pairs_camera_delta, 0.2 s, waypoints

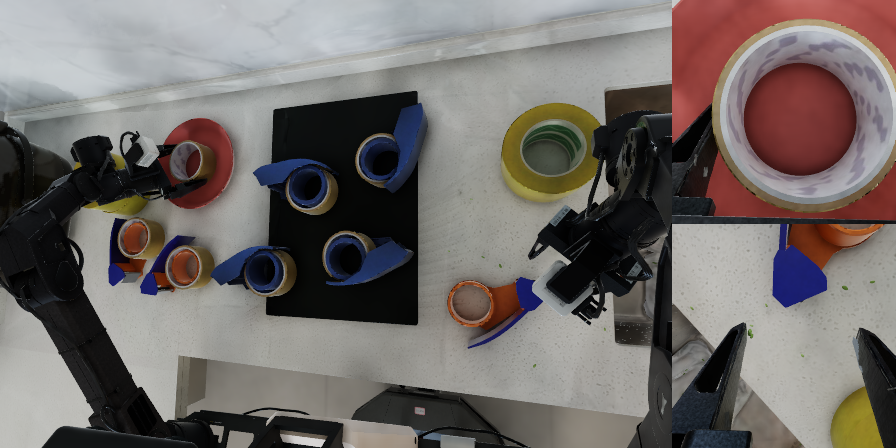R 292 61 528, -2 46 89, -69 -65 32, 65. L -313 -130 871, 80 -35 49, 53 79 -30, 91. Camera 719, -34 -10 -93

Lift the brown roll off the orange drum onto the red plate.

R: position x=+0 y=+0 z=+0 grip=+1 | L: grip=-35
